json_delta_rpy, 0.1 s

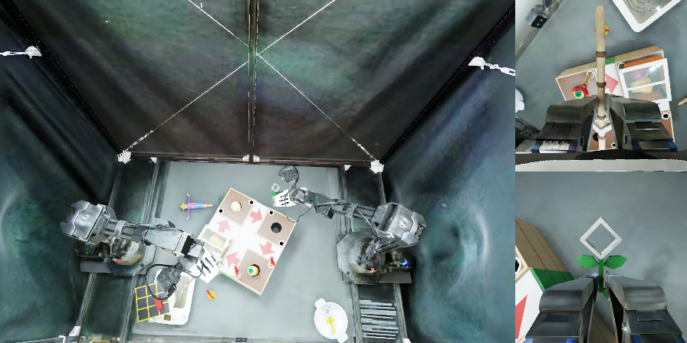R 222 -123 86, 35 45 -82, 38 -87 -32, 4. L -89 108 327, -7 -11 -99, 68 72 -13, 5. Camera -220 -21 1244, 43 -1 -90, 3 -100 3

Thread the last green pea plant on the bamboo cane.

{"right": {"position": {"x": -10.5, "y": 16.0, "z": 19.2}, "rotation": {"roll": 3.8, "pitch": -5.3, "yaw": 5.6}, "grip": 0.00}, "left": {"position": {"x": 13.7, "y": -0.1, "z": 2.3}, "rotation": {"roll": -1.7, "pitch": 0.6, "yaw": 11.7}, "grip": 0.00}}
